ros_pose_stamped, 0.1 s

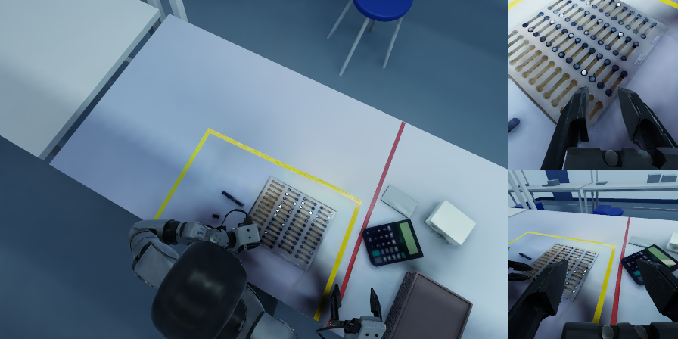R 168 -276 197, 88 40 -25, 39 -92 -7, 80. L 177 -8 35, 47 -58 -66, -76 -65 2, 33. Camera 104 -38 964, 26 15 -95, 50 -87 0
right_pose: {position: {x: 0.1685, y: -0.2760, z: 0.1973}, orientation: {x: -0.777, y: -0.139, z: -0.595, w: 0.150}}
right_gripper: {position: 0.0798}
left_pose: {position: {x: 0.1766, y: -0.0078, z: 0.0350}, orientation: {x: 0.829, y: -0.381, z: 0.369, w: 0.180}}
left_gripper: {position: 0.0328}

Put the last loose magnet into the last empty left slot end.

right_pose: {position: {x: 0.1685, y: -0.2760, z: 0.1974}, orientation: {x: -0.777, y: -0.140, z: -0.595, w: 0.150}}
left_pose: {position: {x: 0.1641, y: 0.0059, z: 0.0492}, orientation: {x: 0.797, y: -0.372, z: 0.430, w: 0.204}}
left_gripper: {position: 0.0401}
